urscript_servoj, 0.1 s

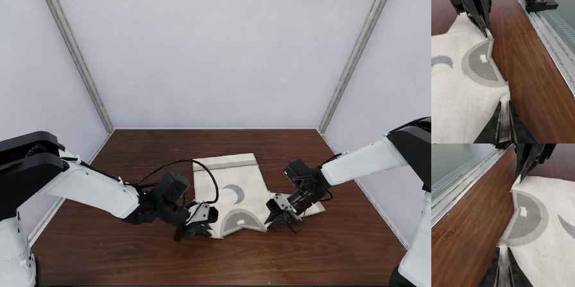R joints 25 108 46 -25 -53 -85, 200 -162 16, -30 73 -61, 93 37 -1, 11. L joints -52 110 44 15 35 34, 175 29 19, -11 -76 -64, -99 15 0, 12. Camera -79 6 575, 77 0 -63, 0 -100 0
servoj([0.4361, 1.8914, 0.8109, -0.4278, -0.9240, -1.4809]) # right
rq_move(224) # right
servoj([-0.9017, 1.9128, 0.7729, 0.2615, 0.6031, 0.5900]) # left
rq_move(223) # left

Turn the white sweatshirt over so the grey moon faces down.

servoj([0.4205, 1.8588, 0.8235, -0.4765, -0.9486, -1.4797]) # right
rq_move(255) # right
servoj([-0.8857, 1.8636, 0.7573, 0.2582, 0.6326, 0.5720]) # left
rq_move(255) # left
